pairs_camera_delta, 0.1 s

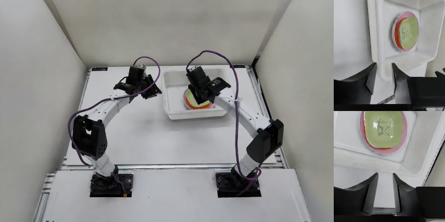R 176 -70 904, 8 -15 99, 86 -48 -14, 28. L -51 -96 964, 46 -17 87, 78 -38 -49, 28. Camera 967, -1 -52 -85

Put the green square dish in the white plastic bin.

R: position x=-1 y=-1 z=+2 grip=+1 | L: position x=+0 y=+0 z=+0 grip=-1
